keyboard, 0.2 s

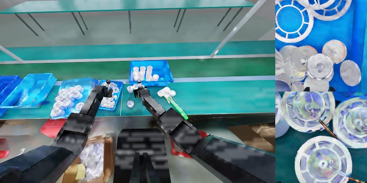R 10 604 345, -15 82 55, 97 1 26, 67. L -254 609 319, 3 97 25, 99 0 -14, 16. Base. Camera 692, -1 87 50, 100 1 0

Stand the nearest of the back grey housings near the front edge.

R> a1 f2 w2 i1 L> a1 f2 w2 i1
